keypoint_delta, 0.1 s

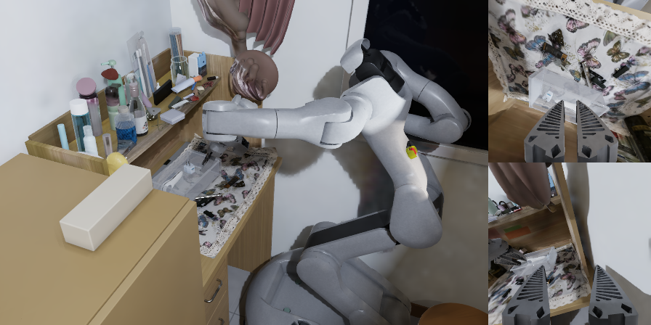R 141 916 1560, -85 41 34, 47 27 84, 118. L -153 968 1389, -45 86 23, -15 18 -97, 29. Camera 1090, 0 56 83, 100 0 0

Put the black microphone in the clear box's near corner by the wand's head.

L501499492514507486497509478
